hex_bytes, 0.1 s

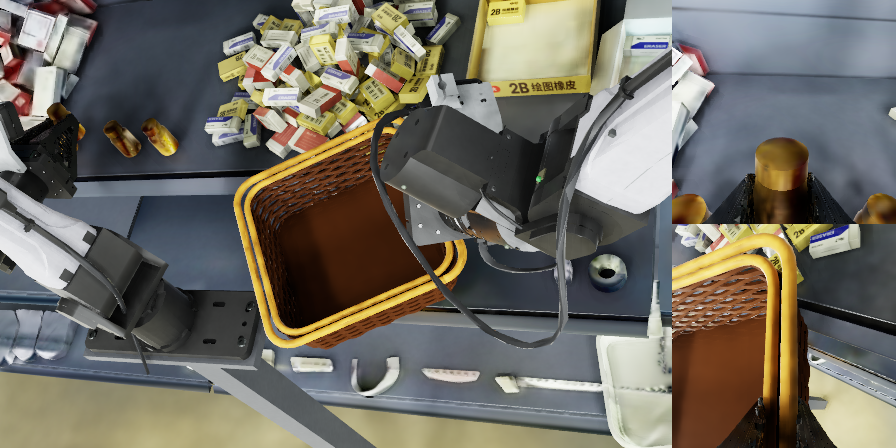R -151 625 406, -52 63 57, 84 48 24, 13. L -599 630 608, 27 16 95, 96 -5 -27, 24. Camera 699, -31 81 50, 93 36 0

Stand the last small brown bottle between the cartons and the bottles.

800800800800800800FFF7D38008058068057F8FFF
